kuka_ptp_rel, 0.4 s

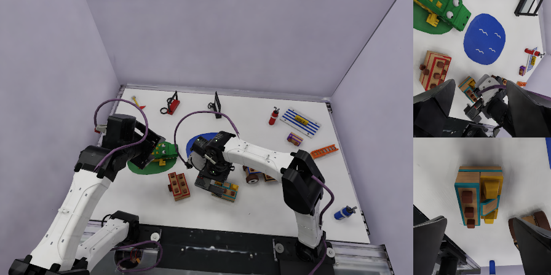R joints 56 118 95 -66 0 -19, 205 -7 85, 1 1 -100, 96 -27 0, 90. L joints -11 51 58 -52 0 -68, 241 231 244, 69 -12 -72, 58 -49 65, 73. Camera -135 50 882, 56 2 -83, 7 -100 3

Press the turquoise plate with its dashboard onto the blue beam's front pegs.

R: PTP_REL {A1 0.11, A2 -0.20, A3 -5.63, A4 5.23, A5 0.30, A6 -0.44}
R: GRIP(83.2)
L: GRIP(73.7)
